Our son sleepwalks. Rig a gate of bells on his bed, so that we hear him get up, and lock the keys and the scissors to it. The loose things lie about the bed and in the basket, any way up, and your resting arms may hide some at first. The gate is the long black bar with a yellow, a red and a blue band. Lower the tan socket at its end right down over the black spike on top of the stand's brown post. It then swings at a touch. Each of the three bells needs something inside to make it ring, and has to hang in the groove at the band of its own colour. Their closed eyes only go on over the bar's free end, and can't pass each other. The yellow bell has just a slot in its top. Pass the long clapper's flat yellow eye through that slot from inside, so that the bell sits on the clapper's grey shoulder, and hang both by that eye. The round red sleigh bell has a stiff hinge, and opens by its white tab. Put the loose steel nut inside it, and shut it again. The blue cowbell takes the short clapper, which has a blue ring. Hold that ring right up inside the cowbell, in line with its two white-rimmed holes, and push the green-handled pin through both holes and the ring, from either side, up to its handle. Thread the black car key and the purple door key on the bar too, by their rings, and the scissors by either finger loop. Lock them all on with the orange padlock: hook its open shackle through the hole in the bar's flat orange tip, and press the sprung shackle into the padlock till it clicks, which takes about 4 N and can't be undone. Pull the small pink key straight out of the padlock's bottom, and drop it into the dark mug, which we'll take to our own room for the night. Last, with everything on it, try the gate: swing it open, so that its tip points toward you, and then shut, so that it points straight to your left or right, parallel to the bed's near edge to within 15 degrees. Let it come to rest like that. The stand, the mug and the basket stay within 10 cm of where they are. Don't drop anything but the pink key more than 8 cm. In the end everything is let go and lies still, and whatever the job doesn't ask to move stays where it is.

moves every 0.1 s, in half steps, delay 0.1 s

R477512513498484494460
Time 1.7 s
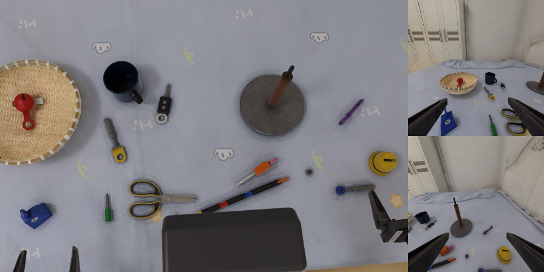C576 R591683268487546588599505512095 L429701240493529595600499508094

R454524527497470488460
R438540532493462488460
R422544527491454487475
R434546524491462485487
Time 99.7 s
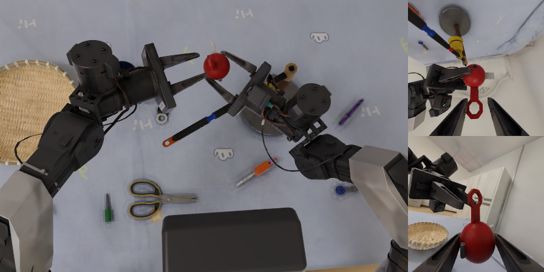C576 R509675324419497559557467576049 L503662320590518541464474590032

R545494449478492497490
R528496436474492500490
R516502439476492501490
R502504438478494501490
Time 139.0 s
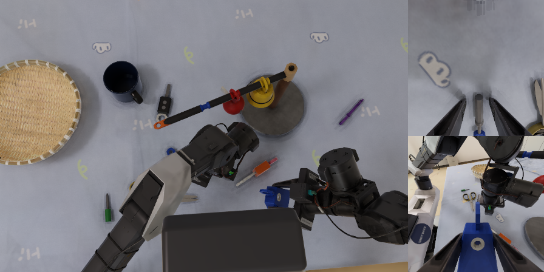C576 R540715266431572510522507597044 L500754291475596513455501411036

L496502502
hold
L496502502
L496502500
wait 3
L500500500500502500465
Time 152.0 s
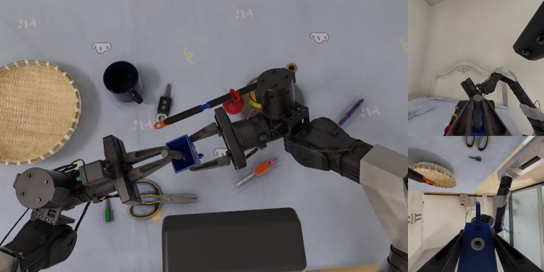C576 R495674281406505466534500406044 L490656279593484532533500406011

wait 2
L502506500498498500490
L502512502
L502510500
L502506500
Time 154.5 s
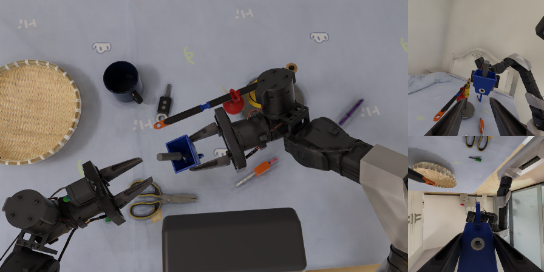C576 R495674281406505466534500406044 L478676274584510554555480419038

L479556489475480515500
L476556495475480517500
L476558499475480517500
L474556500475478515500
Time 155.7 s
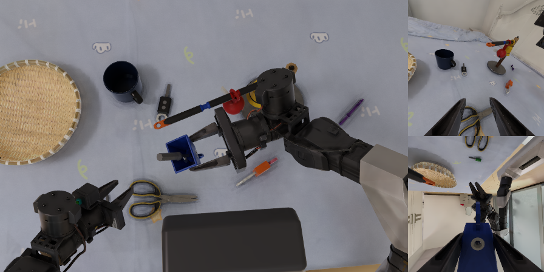C576 R495674281406505466534500406044 L461713271543567561590471468038

L466564474471480518500
L466560470471480518500
L466560468471480518500
L468558468471482518500
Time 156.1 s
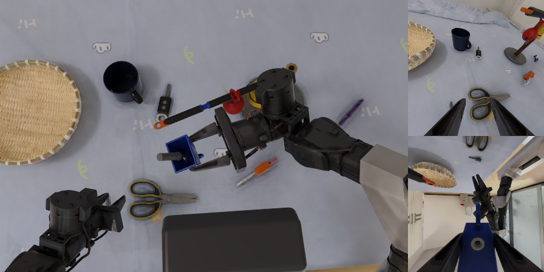C576 R495674281406505466534500406044 L453725266525582552597479487038

L468558466471482518500
L481538479481490513500
L485534481483490511500
L483536483483488511500
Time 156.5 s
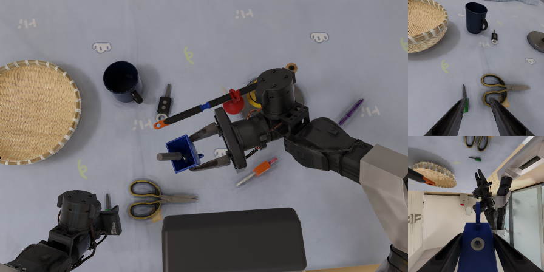C576 R495674281406505466534500406044 L449733262512590541599487499038

L485538481481488511500
L491524487488492507500
L493520490492496507500
L493518492492494507500
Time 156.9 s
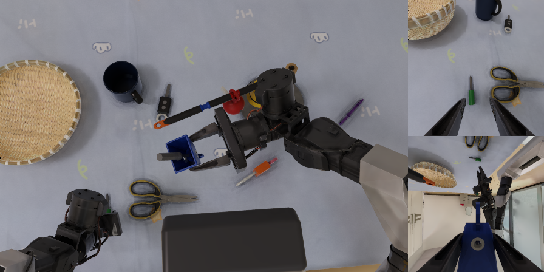C576 R495674281406505466534500406044 L446738259504594534600493506038

L493518492492494506500
L494516494492494506500
L492514494494494506500
L494514494494496506500
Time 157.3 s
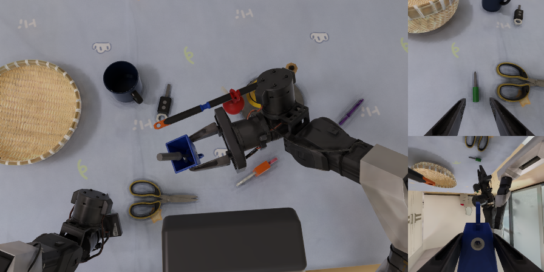C576 R495674281406505466534500406044 L445741257498596529599499510038

L494514494494494504500
L496512496494496504500
L498506498
hold
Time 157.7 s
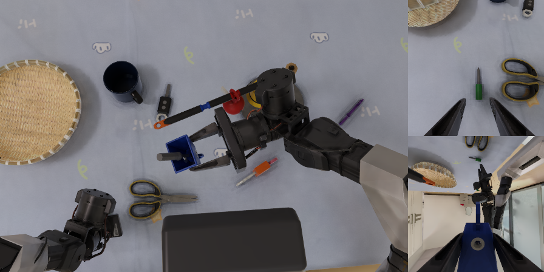C576 R495674281406505466534500406044 L444744256495597525599502512038

hold
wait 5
L500518504
L502530508
L500538504
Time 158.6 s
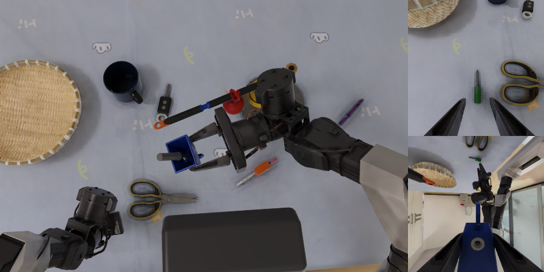C576 R495674281406505466534500406044 L444744258496596527599501513038

L496534498496502500500
L498526498
L496522498
L498520498
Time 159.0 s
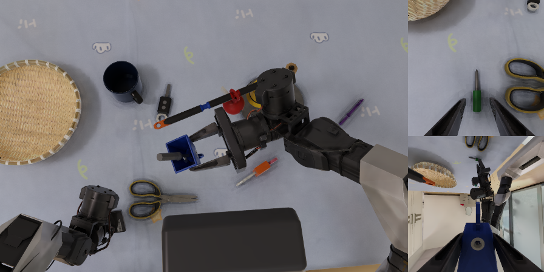C576 R495674281406505466534500406044 L445750259496596527599501512038

L496518498
L496518498
L498518500
L498512498
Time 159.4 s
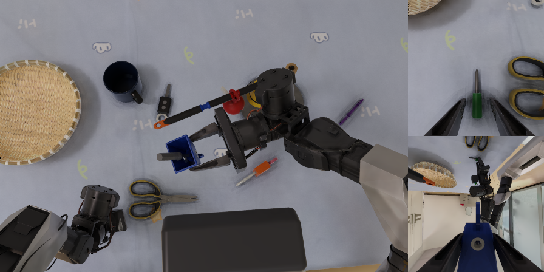C576 R495674281406505466534500406044 L444753259496596527599501512038

L498506496
L498502496
hold
hold
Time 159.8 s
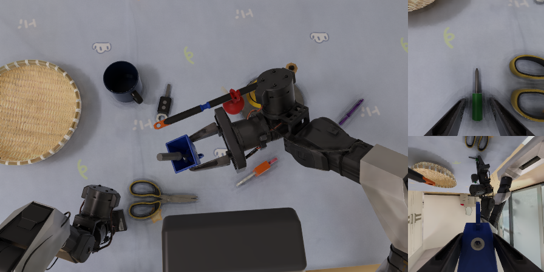C576 R495674281406505466534500406044 L444754259496596526599501512038

hold
hold
L498500500498500500462
L498500500498500500462
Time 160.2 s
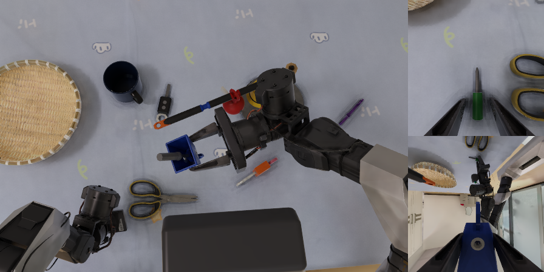C576 R495674281406505466534500406044 L444754259496597526599501512031

L500500500500500500476
L500500502502500500487
L500500502500500500488
L500500500500500500488
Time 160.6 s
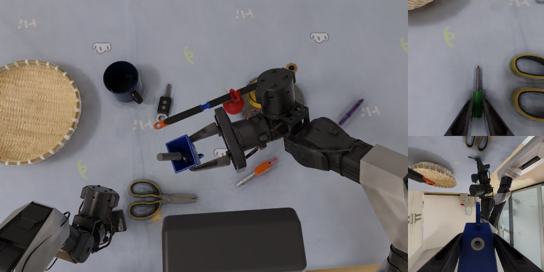C576 R495674281406505466534500406044 L444754259496597526599501512014

hold
hold
hold
hold
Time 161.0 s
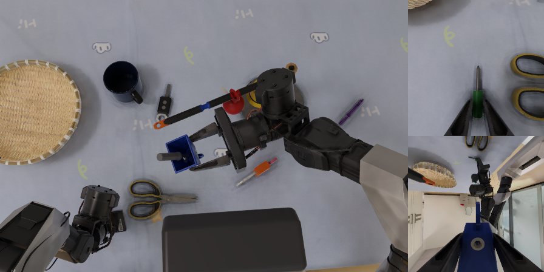C576 R495674281406505466534500406044 L444754259496597526599501512014

L500478500
L500454498
L504436504
L505430510506500498490
L506454508506500498490
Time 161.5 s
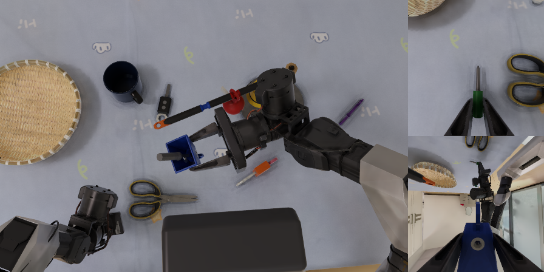C576 R495674281406505466534500406044 L444746256495597522599503512014

L505476510506500496490
L502492504
hold
hold
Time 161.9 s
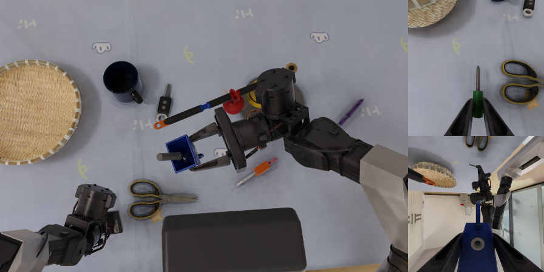C576 R495674281406505466534500406044 L444743257496597524599501512014

hold
R493526492 L504498500496506494490
R485554481500498502490 L508500500493514486490
R482572473498496502490 L504500504493514484490
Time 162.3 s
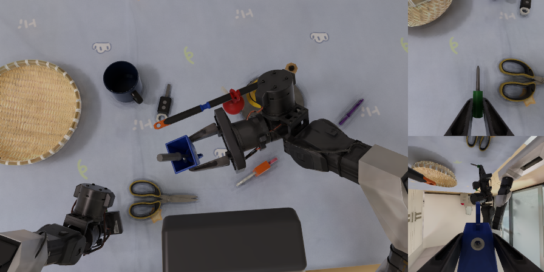C576 R494677280406504466534503406044 L445743257503598522600496506014

R476578472496496502490 L502496504493512484490
R472576472496496502490 L504494502493514484490
R470574472496494502490 L504494504495514484490
R469576476496492504490 L506492502495514484490
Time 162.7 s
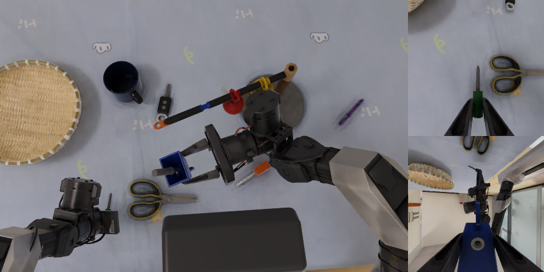C576 R490688276406501465535503407044 L447742257515597516599485496014

R471578478498492506490 L506492498495514484490
R473580480496492504490 L508492496493516486490
R473582478494490504490 L508492494493516486490
R473582478494490504490 L510492497493516484490
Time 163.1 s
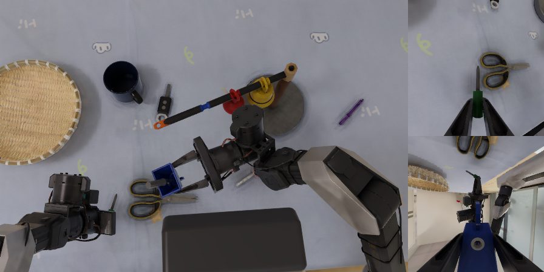C576 R485702273409495459540505409044 L449740257530595510595472483013

R475582478494490504490 L508494494493514484490
R480584473492492504490 L508494494491516483490
R484582471492492504490 L510494495491516483490
R486582467494492504490 L510496497491514485490
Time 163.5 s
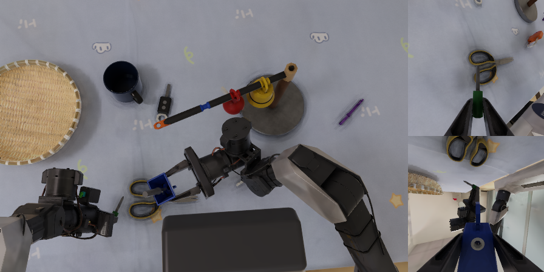C576 R481715269411490455545504411044 L452738255542591501588460473013

R491556477496494500490 L512494495491518479490
R495530488 L514490493489522475490
R498504498 L514490497490522473490
R498496500 L516492499490522471490
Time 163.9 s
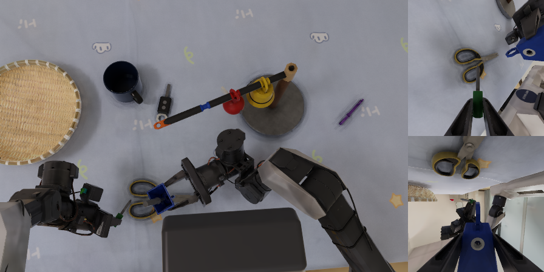C576 R480723266412490453547501412044 L455735254554584491576447464013

L516494501490520471490
L516496501488520471490
L516498501488520471490
L516500501488522473490
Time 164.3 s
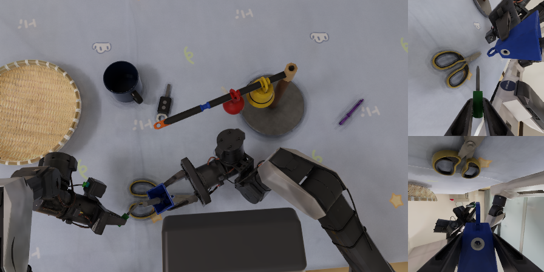C576 R480723266412490453547501412044 L459732254569568476554429454013

L516500499488524473490
L516498499486524473490
L512496501486524473490
L512494503488526473490
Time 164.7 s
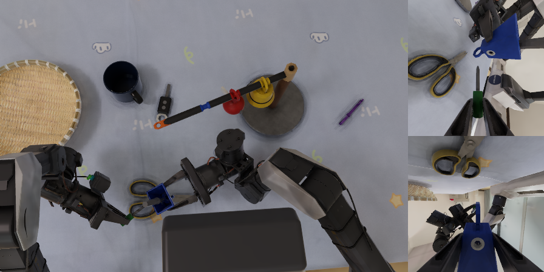C576 R480723266413489453547501412044 L461730254575553460531419451013

L512498505489518481490
L514500507491508487490
L514498505495506490490
L514496505496506492490
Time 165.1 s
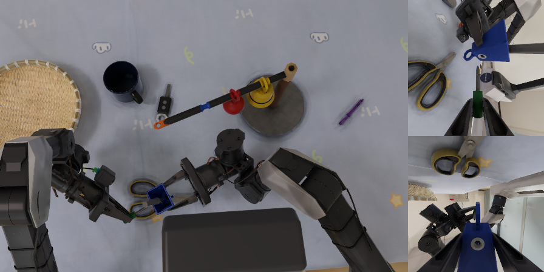C576 R480723266413489453547501412044 L463728256576543451518414452013

L514496505496508492490
L510498505496506494490
L506502502
L502504498
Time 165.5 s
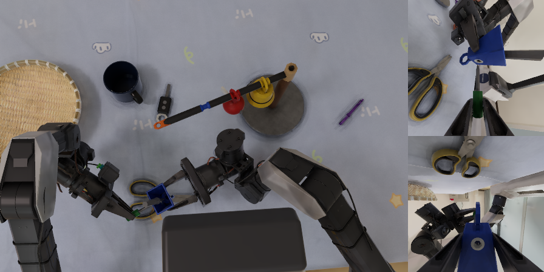C576 R480723266413489453547501412044 L464727257576539448513413452013

L502502498
hold
hold
hold
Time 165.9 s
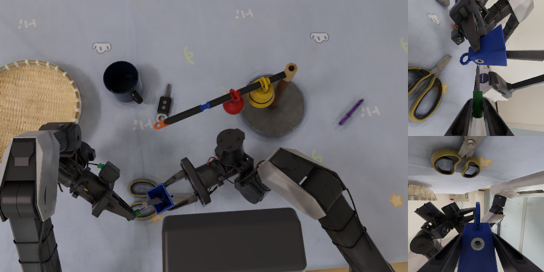C576 R480723266413489453547501412044 L465728256576539448513413453013

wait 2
L504498500502502498490
L508496502504504496490
L514496505
L514496507
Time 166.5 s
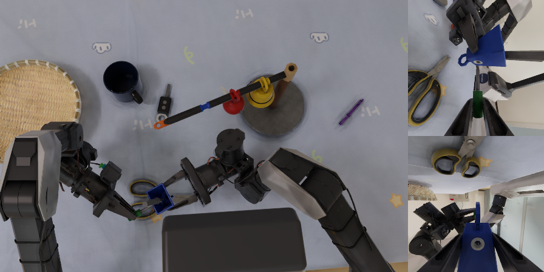C576 R480723266413489453547501412044 L466727257576538447510413451013

L508498504
hold
hold
hold
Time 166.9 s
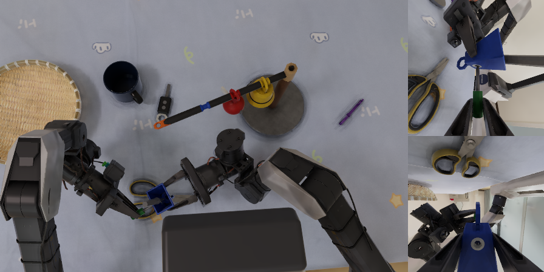C576 R480723266413489453547501412044 L467727257576538447510413451013

L506500502
L512500505
L514498507500498500490
L514500507
L514498507
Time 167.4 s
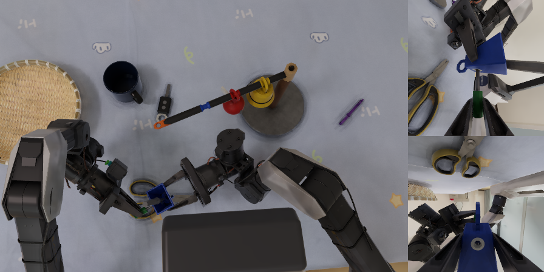C576 R480723266413489453547501412044 L469727258576538448511413452013

L514498507
L512498507
L512498507
L514498507
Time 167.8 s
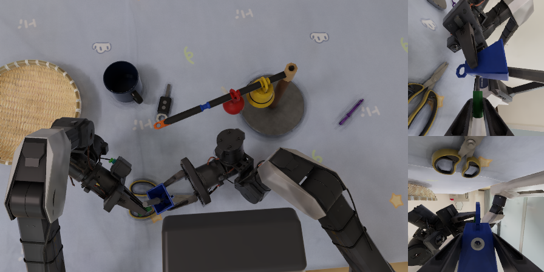C576 R480723266413489453547502412044 L472726259576538448511413452013

L512498507
L506500504
hold
hold
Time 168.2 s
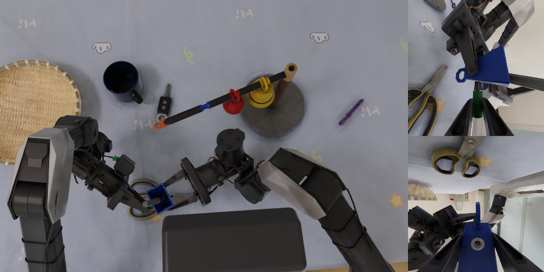C576 R480722266413489453547502412044 L473726260576538448511413452013

hold
L506500502
L510498505502500498490
L512498507
L512498507
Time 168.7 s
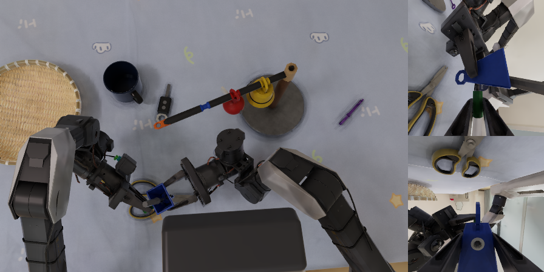C576 R480722266413489453547502412044 L474726261576538448510413452013

L514498507
L512498507
L506498504
L504500502
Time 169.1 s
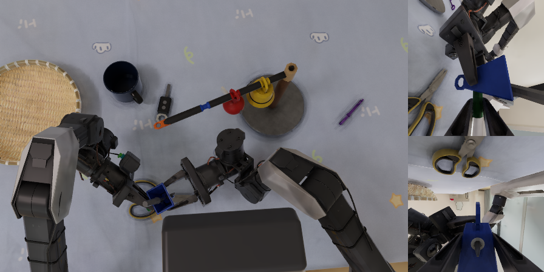C576 R480723266412489453547502412044 L476725262576538448510413451013

hold
hold
L502500502500502498514
L502498502500502498514
L502500500500500498512
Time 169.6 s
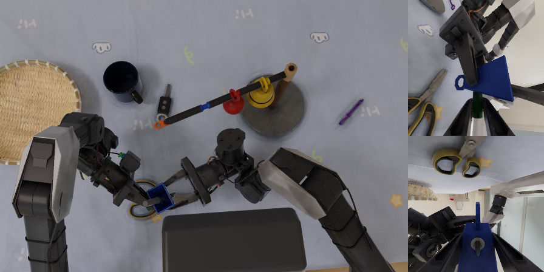C576 R480722266413489452548502412044 L477725262577538448510413451024

hold
R502502504
hold
hold
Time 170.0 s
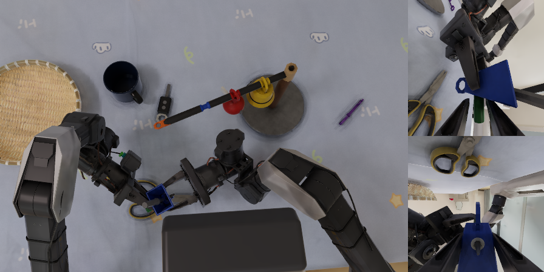C576 R480722265413489452548502412044 L477725262577538448509413451026

L475488517
L454478531
L454482537
R494498506508506504490 L447502509504490504500
R487496511518512507490 L439512482508486506500
